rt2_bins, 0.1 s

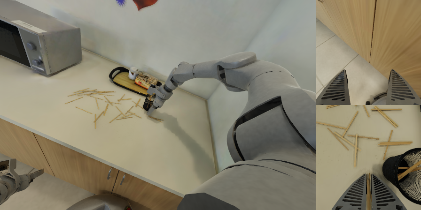R 557 -430 33, 14 15 -98, 73 -68 0, 12. L 455 224 -176, 53 -2 -85, -2 -100 1, 119. Base. Head -33 45. Camera 60 -10 641, 57 -54 -62, -45 -84 32

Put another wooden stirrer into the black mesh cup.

0 129 128 127 128 128 128 230 128 128 128 128 128 128 2 128 128 128 128 128
